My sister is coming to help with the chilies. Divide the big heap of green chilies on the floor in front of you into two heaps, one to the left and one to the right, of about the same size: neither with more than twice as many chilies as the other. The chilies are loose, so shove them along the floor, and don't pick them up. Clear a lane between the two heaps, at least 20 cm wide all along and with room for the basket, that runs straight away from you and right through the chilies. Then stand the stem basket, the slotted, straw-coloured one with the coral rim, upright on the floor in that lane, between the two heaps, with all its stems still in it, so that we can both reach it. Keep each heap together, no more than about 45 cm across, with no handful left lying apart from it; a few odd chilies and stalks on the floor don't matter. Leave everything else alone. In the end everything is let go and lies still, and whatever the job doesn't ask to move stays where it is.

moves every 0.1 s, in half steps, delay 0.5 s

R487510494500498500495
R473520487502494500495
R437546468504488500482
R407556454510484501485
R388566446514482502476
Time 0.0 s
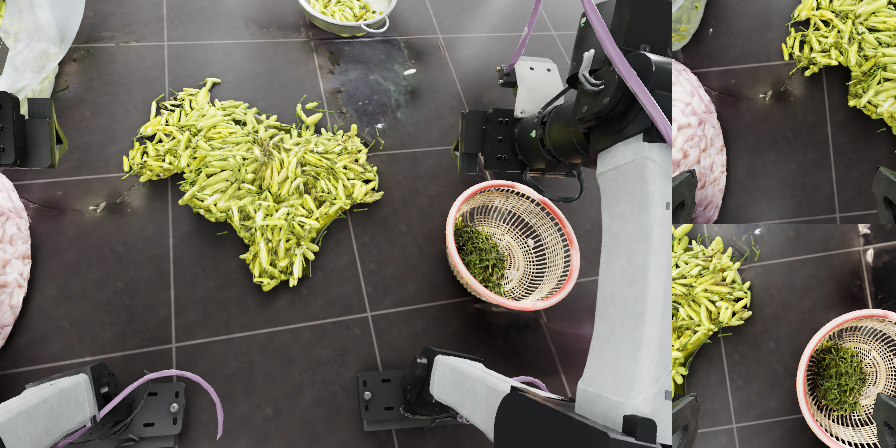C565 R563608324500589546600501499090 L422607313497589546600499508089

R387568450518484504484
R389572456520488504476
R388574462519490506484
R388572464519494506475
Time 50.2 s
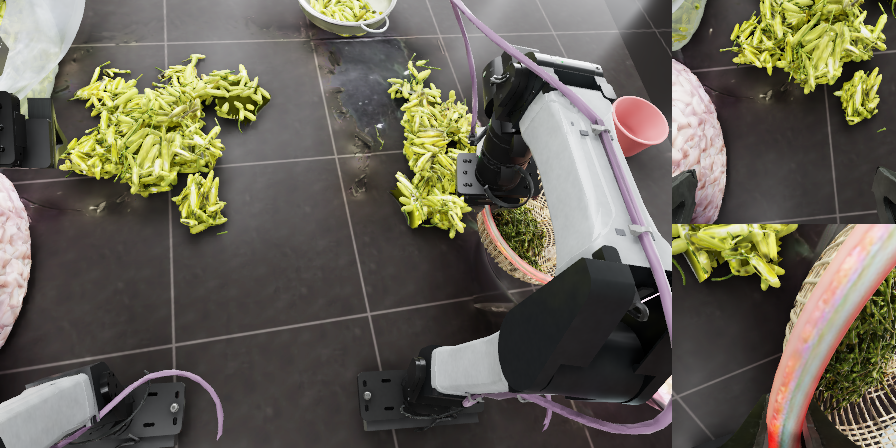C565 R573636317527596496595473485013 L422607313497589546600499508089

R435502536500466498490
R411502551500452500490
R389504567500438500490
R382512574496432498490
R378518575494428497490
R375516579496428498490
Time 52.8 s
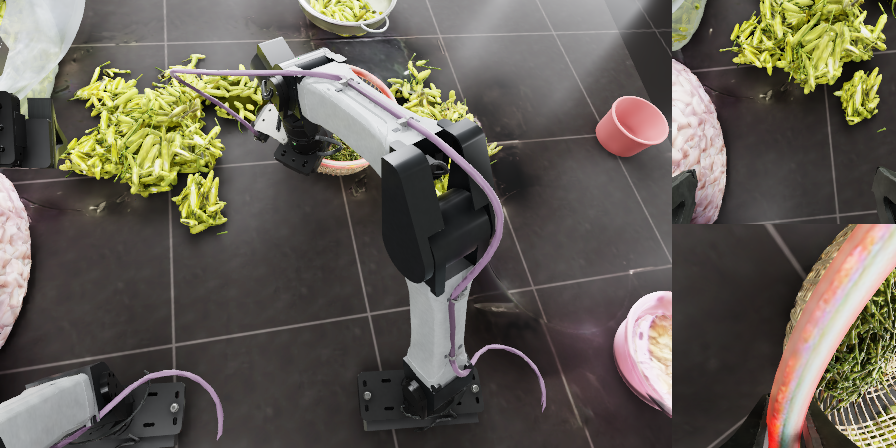C565 R508661351514597522549474583013 L422607313497589546600499508089

R498536502496496500522
R498538498494496497500
R500536496494496497500
R501530494494496497500
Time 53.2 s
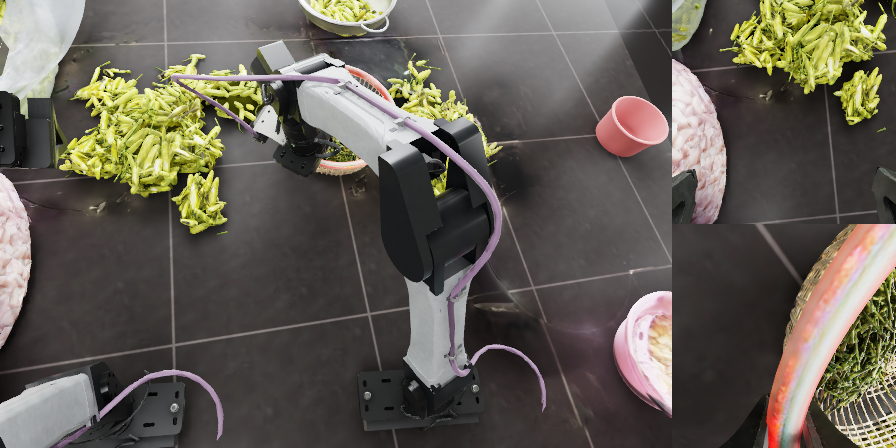C565 R507663352513596524549473583015 L422607313497589546600499508089

R499502492
R495476491
R490434483500500502508
R485398474500500502508
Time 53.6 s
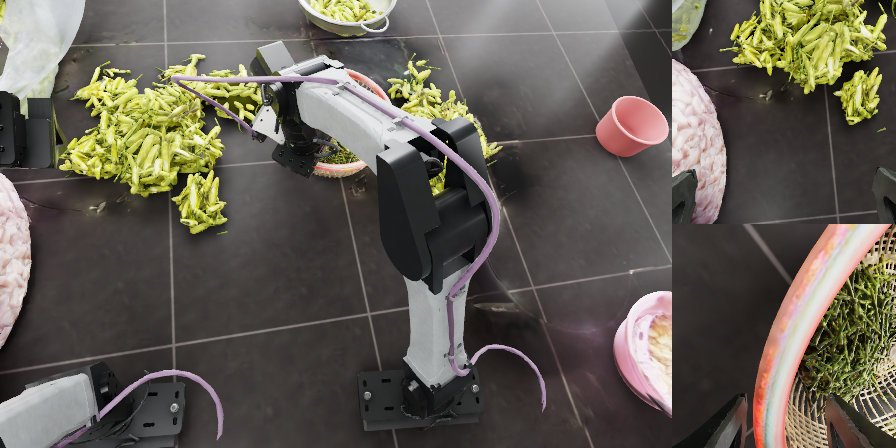C565 R506664353512596525549472583040 L422607313497589546600499508089

R484368450502500502513
R487352424503502504509
R498370417501504504508
R505396428502508502500
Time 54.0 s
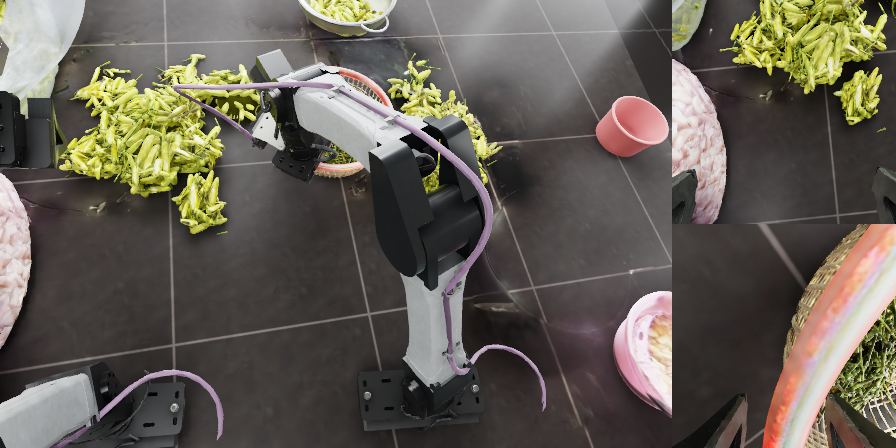C565 R507667352514596523547474584042 L422607313497589546600499508089

R512436455500510502500
R513462475500510500500
R510468487502508502500
R507468491504506502500
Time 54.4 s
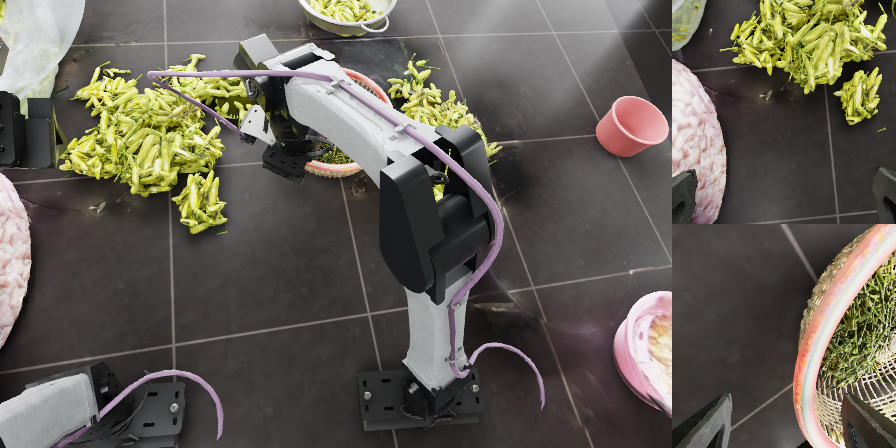C565 R503654346513597523544474586057 L422607313497589546600499508089

R507468493504506502500
R507468495504506502500
R504468497506504503500
R502472500505502505500
